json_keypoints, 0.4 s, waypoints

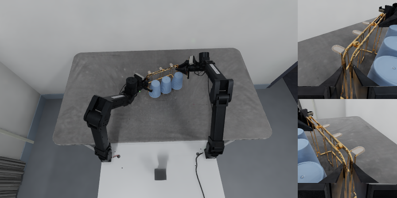R 538 -154 138, 21 93 -30, 97 -22 -2, 13. L 456 50 135, 75 -57 -33, -60 -80 0, 14. Camera -150 48 982, 48 0 -88, -3 -100 -1
{"right": {"points": [513.4, -265.9, 174.1, 521.9, -150.4, 138.2, 554.3, -157.8, 137.6]}, "left": {"points": [366.2, 118.4, 173.7, 446.1, 36.1, 134.6, 466.8, 63.3, 134.5]}}

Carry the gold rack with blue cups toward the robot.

{"right": {"points": [515.1, -264.9, 234.7, 530.4, -151.7, 196.8, 549.9, -156.1, 196.6]}, "left": {"points": [366.3, 118.1, 234.7, 450.7, 41.7, 195.6, 462.7, 57.7, 195.3]}}
